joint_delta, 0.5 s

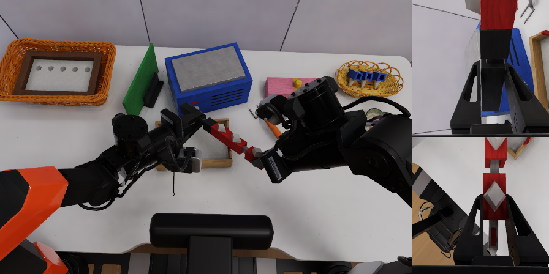R joints 40 94 -98 64 15 5, 220 -96 205, 18 50 -85, 65 -70 -28, 20. L joints -43 98 -39 -48 -5 75, 326 24 154, 65 -71 -26, -40 -3 -92, 22. Camera 18 8 744, 41 0 -91, 4 -100 2

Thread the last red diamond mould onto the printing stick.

R506522493484495510514 L500500500501500500478
